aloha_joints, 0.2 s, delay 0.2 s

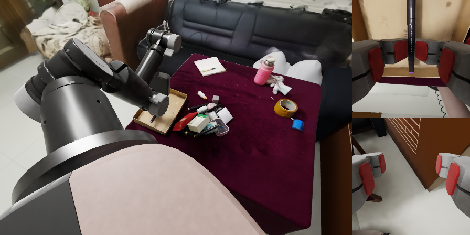R joints -108 91 -112 111 -28 -49 -154, 538 -418 40, 75 -1 -66, -1 -100 1, 106. L joints -118 -76 65 -84 -1 122 -7, 260 625 45, -11 -7 -99, 54 -84 0, 11. Torso joints 118. Base. Head 58 52. Camera 42 66 776, 33 52 -79, 85 -53 0
[-2.053, -1.319, 1.142, -1.468, -0.025, 2.138, -0.121, 0.10, -1.892, 1.588, -1.947, 1.934, -0.491, -0.857, -2.693, 1.00, 0.118, 0.000, 0.000, 0.000, 1.012, 0.905]

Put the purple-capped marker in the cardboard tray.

[-2.036, -1.329, 1.141, -1.450, -0.026, 2.097, -0.136, 0.09, -1.892, 1.588, -1.947, 1.934, -0.491, -0.857, -2.693, 1.00, 0.118, 0.000, 0.000, 0.000, 1.011, 0.906]
